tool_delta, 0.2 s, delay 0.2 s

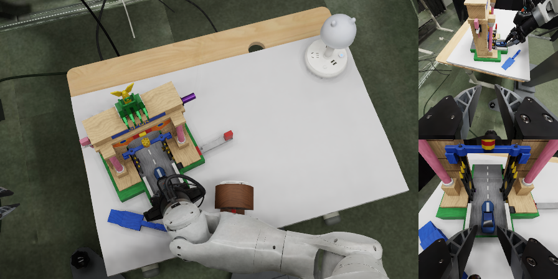R -103 1163 253, -27 81 52, 89 0 45, 37. L -432 1008 200, 54 78 30, 49 0 -87, 26. Camera 1230, 0 95 32, 100 0 0

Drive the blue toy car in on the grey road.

R491502493500504500501 L500500500500500500501
